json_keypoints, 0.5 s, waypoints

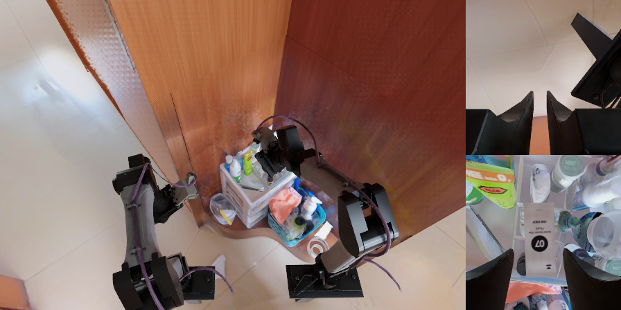R 374 -76 344, 55 42 -72, 70 -71 12, 54. L 159 271 382, 10 -23 -97, -89 -46 2, 13. Camera -146 43 1160, 57 1 -82, -1 -100 -2
{"right": {"points": [308.1, -127.2, 430.8, 348.3, -50.4, 340.0, 399.7, -102.3, 348.7]}, "left": {"points": [146.3, 298.3, 498.6, 143.7, 263.1, 382.7, 173.4, 278.4, 382.2]}}

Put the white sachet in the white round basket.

{"right": {"points": [316.3, -126.6, 427.8, 355.5, -47.3, 338.4, 408.5, -99.2, 346.9]}, "left": {"points": [146.4, 298.1, 498.4, 144.1, 263.4, 382.4, 172.9, 278.1, 381.9]}}
